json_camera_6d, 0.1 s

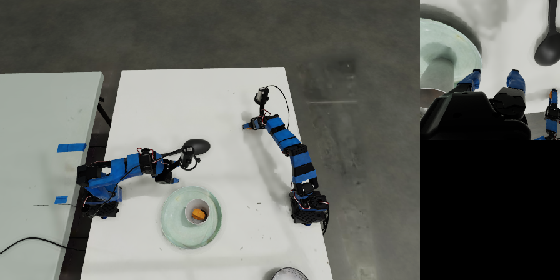R 173 -59 973, -15 6 99, 98 -13 16, 42. L -107 108 767, 37 38 85, 5 -92 39, 42. Camera 844, -1 -47 -88
{"right": {"position": [0.173, -0.059, 0.973], "rotation": [-0.135, -0.990, 0.038, 0.979, -0.127, 0.159], "gripper": 0.042}, "left": {"position": [-0.107, 0.108, 0.767], "rotation": [-0.929, 0.104, 0.355, 0.045, -0.921, 0.388], "gripper": 0.042}}

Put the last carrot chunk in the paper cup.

{"right": {"position": [0.173, -0.072, 0.955], "rotation": [-0.137, -0.989, 0.051, 0.979, -0.128, 0.157], "gripper": 0.000}, "left": {"position": [-0.117, 0.098, 0.776], "rotation": [-0.933, 0.107, 0.342, 0.033, -0.924, 0.380], "gripper": 0.045}}
